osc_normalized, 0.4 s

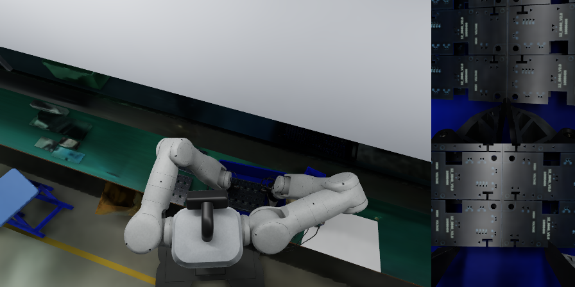R 228 -314 34, 4 18 -98, 97 -26 -1, 82. L 284 -115 36, 9 -22 -97, -96 24 -14, 5. Camera -125 -15 1321, 48 -2 -88, -3 -100 1

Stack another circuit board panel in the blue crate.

[-0.001, 0.000, -0.006, 0.001, -0.004, -0.002, -1.00, -0.002, -0.003, -0.009, -0.001, 0.004, 0.012, 0.92]
